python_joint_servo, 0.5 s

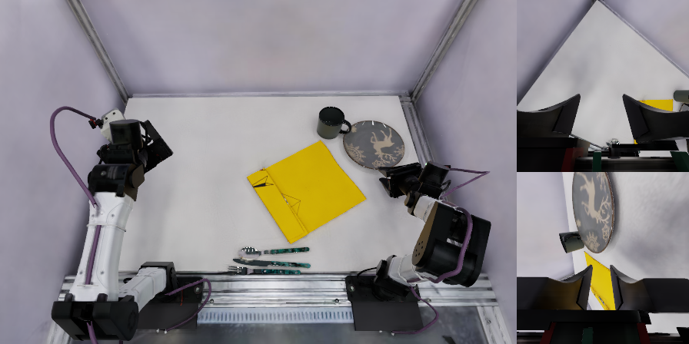R joints -26 82 28 14 -23 59, 342 -361 68, 81 5 -58, -55 -25 -80, 37. L joints 0 60 68 -47 -17 -29, 291 336 265, 74 28 -61, 49 -84 21, 89. Camera -169 26 956, 51 2 -86, 0 -100 -2
right.servo_j([-0.449, 1.423, 0.489, 0.250, -0.407, 1.034])
right.gripper.move(0.037)
left.servo_j([-0.008, 1.039, 1.189, -0.827, -0.296, -0.500])
left.gripper.move(0.089)

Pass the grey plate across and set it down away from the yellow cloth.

right.servo_j([-0.531, 1.535, 0.482, 0.394, -0.481, 1.148])
right.gripper.move(0.031)
